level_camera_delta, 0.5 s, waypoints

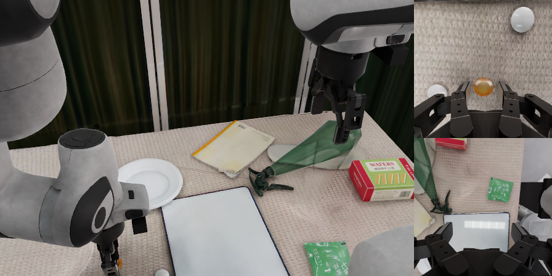R 213 416 558, 1 100 -2, 21 -2 -98, 85. L -193 708 477, 0 100 0, 23 0 -97, 40. Camera 726, 0 62 78, 100 0 0

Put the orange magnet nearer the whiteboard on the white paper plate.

L500484506499499500460
